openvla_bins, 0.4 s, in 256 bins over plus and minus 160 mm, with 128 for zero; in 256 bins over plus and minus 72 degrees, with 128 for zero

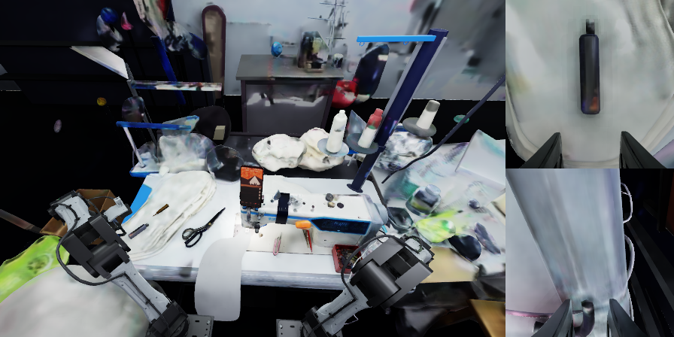R 441 407 809, -13 68 72, -22 69 -69, 24. L -519 242 867, 24 48 84, 73 48 -48, 38. Camera 882, 0 -70 -71

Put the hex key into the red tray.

128 128 128 127 128 128 26 128 128 128 128 128 128 100
